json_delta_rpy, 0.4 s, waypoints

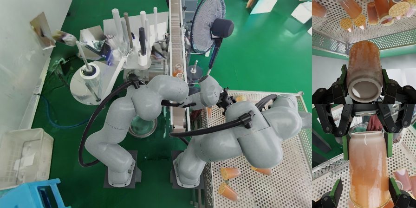R 240 -565 171, 32 55 -77, 86 -51 0, 87. L 271 -525 193, -38 -71 -59, 88 -48 2, 65. Camera -162 -27 1178, 45 1 -89, 1 -100 -1

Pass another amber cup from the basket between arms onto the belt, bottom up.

{"right": {"position": {"x": -41.6, "y": -55.7, "z": -18.8}, "rotation": {"roll": 0.3, "pitch": -0.1, "yaw": -0.3}}, "left": {"position": {"x": 37.9, "y": 56.0, "z": 2.7}, "rotation": {"roll": 6.2, "pitch": -4.4, "yaw": -2.1}, "grip": 0.50}}
